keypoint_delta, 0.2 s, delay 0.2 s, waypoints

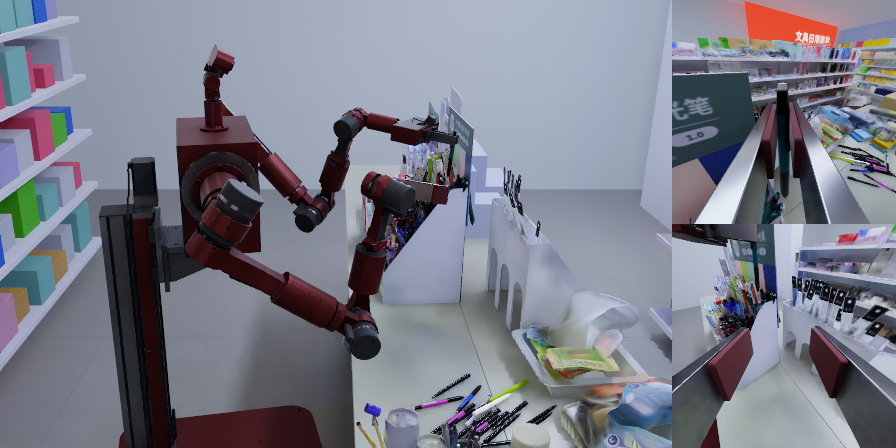R 234 549 1732, 55 30 78, 82 -1 -57, 49. L 313 469 1944, 87 10 -48, -48 -5 -88, 9. Base. Camera 958, 0 34 94, 100 0 0

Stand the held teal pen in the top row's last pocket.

R500501500501499499501500499 L502490529513504521502502506 B500500500
